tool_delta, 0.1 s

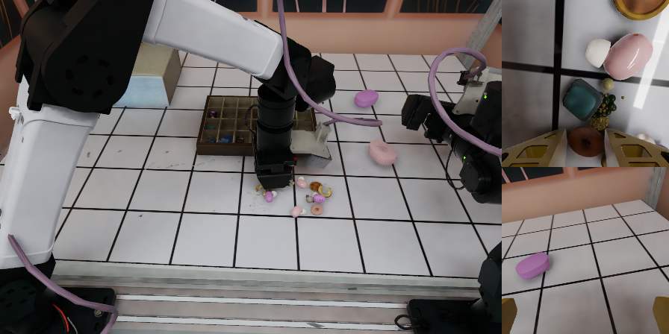R 358 367 501, 14 22 96, 98 11 -17, 93. L 37 456 408, 1 100 0, 9 0 -100, 21. Camera 468, 0 72 69, 100 1 0

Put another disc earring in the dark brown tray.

R500500500500500500500 L498498493501499499496
